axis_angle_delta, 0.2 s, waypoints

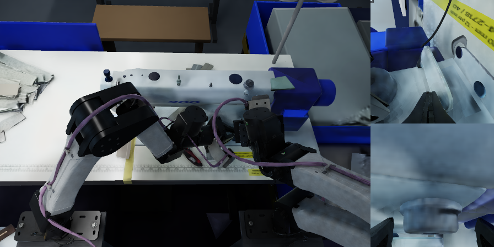R 268 -234 117, 83 -15 -54, -1 -97 25, 75. L 259 -183 62, 27 -91 -30, -9 28 -95, 0. Camera -134 -1 758, 52 -4 -85, -2 -100 4

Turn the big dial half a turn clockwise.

right position: 0.2 -0.2 0.9; rotation: -1.00 -0.03 -0.03 15.1; gripper: 7.6
left position: -0.2 0.2 -0.6; rotation: 0.75 0.66 -0.03 1.8
